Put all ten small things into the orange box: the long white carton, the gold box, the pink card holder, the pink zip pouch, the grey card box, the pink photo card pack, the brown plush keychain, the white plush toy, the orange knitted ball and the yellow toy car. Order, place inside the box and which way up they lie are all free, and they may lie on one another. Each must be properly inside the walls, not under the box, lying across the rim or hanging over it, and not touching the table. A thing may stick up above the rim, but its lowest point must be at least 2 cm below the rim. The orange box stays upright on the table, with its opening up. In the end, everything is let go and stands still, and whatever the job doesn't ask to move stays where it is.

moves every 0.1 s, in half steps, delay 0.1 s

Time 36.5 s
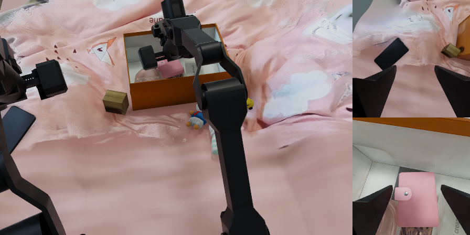C553 R494666430479584550593501537084 L423622352482588543592500539067

hold
hold
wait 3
R509470493
R518440486
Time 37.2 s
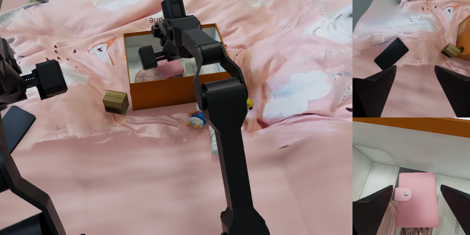C553 R494665430479584550593501537084 L423622352482588543592500539067

R549412466494518499500
R576402450490536499500
R594420436484564500471
R602442434479584503471
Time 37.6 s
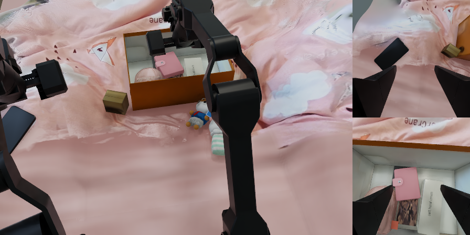C553 R507646422491587549599502514070 L423622352482588543592500539067

R591464440477592509486
R580472447478592515507
R573478452481592522500
R570486449480590526500
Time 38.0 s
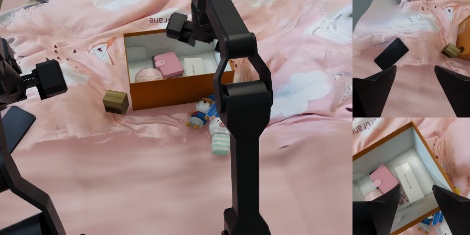C553 R524639410512594533587506451054 L423622352482588543592500539067

R574494450482590530500
R574498450481590532500
R591516440481586534500
R609532428481580532500
